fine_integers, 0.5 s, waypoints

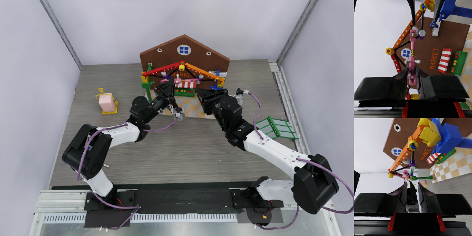R 359 -76 259, 94 28 -18, -13 -18 -98, 30. L 415 31 259, 65 -74 15, 0 -19 -98, 20. Camera -162 7 966, 50 1 -87, -1 -100 -2
35900,-7551,25909,-15665,10122,-10180,3015,41455,3148,25910,-7374,16476,-19997,1982

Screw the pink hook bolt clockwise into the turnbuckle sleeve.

35905,-7506,25942,-15749,9994,-10150,2994,41674,3255,25608,-7393,16529,-20052,0
